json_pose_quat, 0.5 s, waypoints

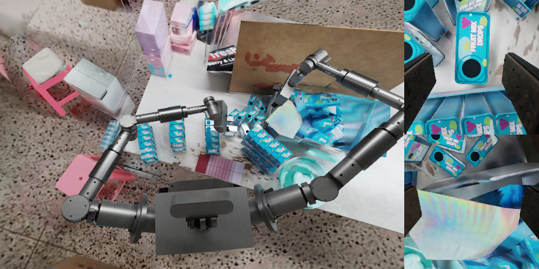R 479 -427 287, 3 5 -100, 80 -60 0, 78. L 412 -174 137, -8 -36 -93, -99 15 3, 52. Camera -4 -3 1340, 29 -2 -96, -8 -100 0
{"right": {"position": [0.479, -0.427, 0.287], "rotation": [0.014, -0.893, -0.449, -0.026], "gripper": 0.078}, "left": {"position": [0.412, -0.174, 0.137], "rotation": [0.153, 0.642, -0.743, 0.112], "gripper": 0.052}}

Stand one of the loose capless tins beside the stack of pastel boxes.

{"right": {"position": [0.482, -0.428, 0.289], "rotation": [0.012, -0.893, -0.450, -0.029]}, "left": {"position": [0.403, -0.186, 0.128], "rotation": [0.146, 0.624, -0.758, 0.117]}}
